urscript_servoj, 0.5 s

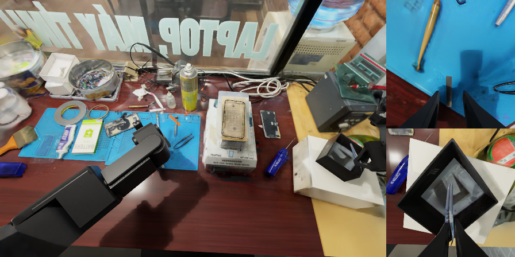R joints 18 71 10 -114 -69 -26 63, 374 -431 176, 14 -1 -99, 0 -100 1, 7. L joints 16 -17 -49 91 34 84 -74, 445 160 40, 8 5 -100, 60 -80 0, 31. Torso joints 20. Base. Camera 218 24 630, 49 0 -87, 1 -100 0
servoj([0.3200, 1.2355, 0.1746, -1.9842, -1.1974, -0.4491, 1.0912]) # right
rq_move(237) # right
servoj([0.2863, -0.3021, -0.8638, 1.5920, 0.5915, 1.4687, -1.2949]) # left
rq_move(176) # left
set_torso([0.020])
set_base([0.000, 0.000, 0.0000])

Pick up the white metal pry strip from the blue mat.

servoj([0.3200, 1.2347, 0.1746, -1.9834, -1.1969, -0.4491, 1.0910]) # right
rq_move(255) # right
servoj([0.2809, -0.3013, -0.8521, 1.5830, 0.5951, 1.4646, -1.2917]) # left
rq_move(172) # left
